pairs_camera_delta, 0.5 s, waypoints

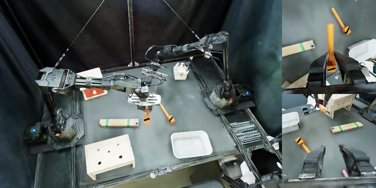R 51 -22 996, -30 94 -15, -95 -27 16, 34. L 35 82 873, 24 48 84, 96 2 -28, 14. Camera 905, -1 -61 -79

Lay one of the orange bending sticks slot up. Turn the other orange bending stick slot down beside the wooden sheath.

R: position x=-20 y=-27 z=-1 rotation rx=-10.4 ry=+4.0 rz=+5.6 grip=+1 | L: position x=-17 y=-66 z=+12 rotation rx=+7.4 ry=+6.7 rz=-0.4 grip=-14
